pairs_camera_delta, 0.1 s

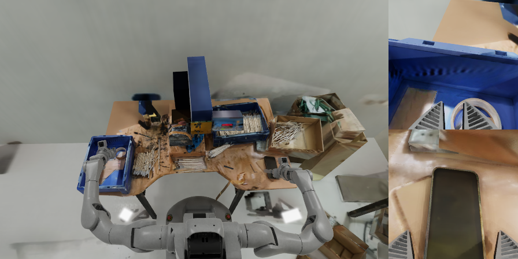R 551 286 1523, -1 11 99, 100 -2 1, 110. L -579 140 1529, -14 -12 98, 98 -18 12, 25. Camera 1445, 0 -56 -83

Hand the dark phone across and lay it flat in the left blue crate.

R: position x=+1 y=-1 z=+3 rotation rx=+0.4 ry=+0.1 rz=+0.2 grip=+1 | L: position x=+1 y=-1 z=-5 rotation rx=-0.2 ry=+0.0 rz=-0.1 grip=+1
